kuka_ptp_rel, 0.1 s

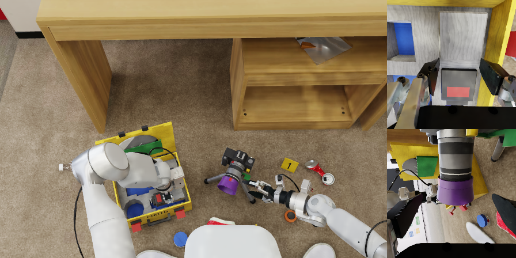R joints -31 26 -41 89 127 -26 -20, 427 -137 261, 39 82 -41, -17 -37 -91, 93. L joints 147 71 -54 -81 -86 19 8, 438 175 124, 2 -5 -100, -96 -28 -1, 56. Camera -8 50 1581, 47 1 -88, 0 -100 -1

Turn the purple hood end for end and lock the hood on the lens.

R: PTP_REL {A1 -0.03, A2 0.05, A3 0.17, A4 -0.02, A5 0.06, A6 -0.16, A7 0.14}
R: GRIP(93.5)
L: PTP_REL {A1 0.09, A2 0.07, A3 -0.08, A4 0.13, A5 0.00, A6 0.10, A7 0.06}
L: GRIP(33.8)
